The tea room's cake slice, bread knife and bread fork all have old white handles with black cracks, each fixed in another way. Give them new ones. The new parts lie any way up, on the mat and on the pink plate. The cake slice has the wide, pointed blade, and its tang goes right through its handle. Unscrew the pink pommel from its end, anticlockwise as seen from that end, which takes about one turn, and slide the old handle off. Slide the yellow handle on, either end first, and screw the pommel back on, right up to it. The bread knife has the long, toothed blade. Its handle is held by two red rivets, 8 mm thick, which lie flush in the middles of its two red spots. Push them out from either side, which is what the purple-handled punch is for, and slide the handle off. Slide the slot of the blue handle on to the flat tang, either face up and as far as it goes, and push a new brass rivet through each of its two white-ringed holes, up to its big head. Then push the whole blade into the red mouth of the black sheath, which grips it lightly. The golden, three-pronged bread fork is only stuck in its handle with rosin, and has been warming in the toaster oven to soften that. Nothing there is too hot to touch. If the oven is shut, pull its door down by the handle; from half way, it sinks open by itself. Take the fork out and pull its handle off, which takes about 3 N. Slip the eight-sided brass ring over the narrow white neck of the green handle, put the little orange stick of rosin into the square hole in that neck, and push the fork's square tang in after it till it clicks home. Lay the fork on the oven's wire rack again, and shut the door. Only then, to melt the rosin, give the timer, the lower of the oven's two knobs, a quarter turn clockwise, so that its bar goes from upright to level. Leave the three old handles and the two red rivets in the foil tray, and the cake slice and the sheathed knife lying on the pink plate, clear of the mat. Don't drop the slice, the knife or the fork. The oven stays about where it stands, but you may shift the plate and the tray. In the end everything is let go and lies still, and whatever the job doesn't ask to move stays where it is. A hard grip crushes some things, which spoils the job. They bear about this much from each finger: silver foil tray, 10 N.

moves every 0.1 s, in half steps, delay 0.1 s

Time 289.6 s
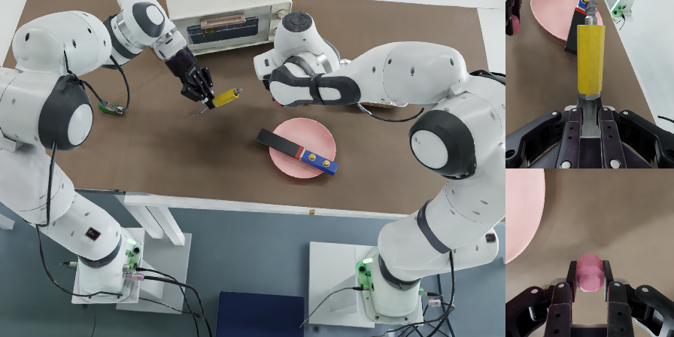C568 R525770413496600502417496555028e594652326 L481752396556565448466461414016e411648332

R498436468494512530490 L577510516
R493430464493514541490 L568512519
R494424466495518544490 L555514518
R494422468497520546490 L537514517
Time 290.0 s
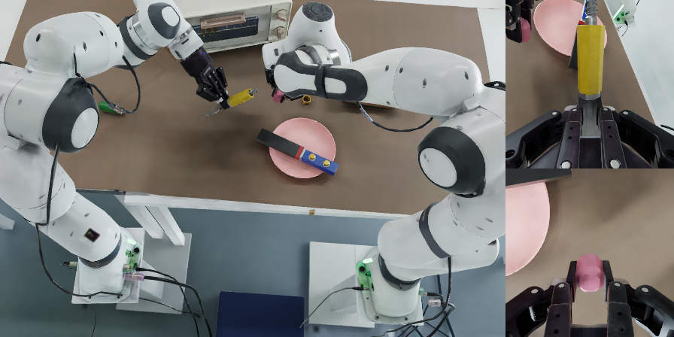C568 R523759409478598499424484563028e595648316 L490752396556565449466461414016e413649333

R494422468497520546490 L521512517
R492424469495520546490 L513512515
R492424469493520547490 L511510515
R494424468491520547490 L511510513
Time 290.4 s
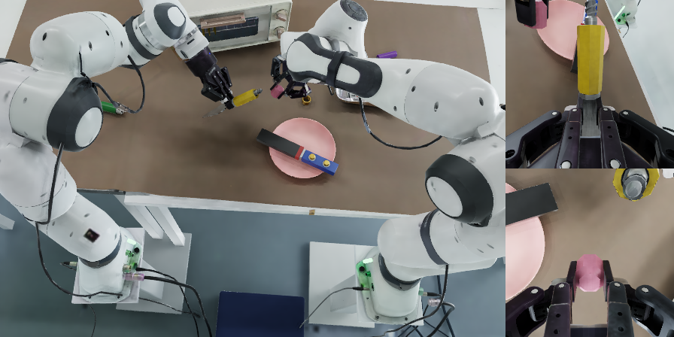C568 R520747406456590500438469572028e596645304 L491752396556565448466461414016e414649334

R492422469489518547490 L511510513
R494444474492510535490 L511510513
R490448475492508533490 L509508509
R484452475492508533490 L504504506
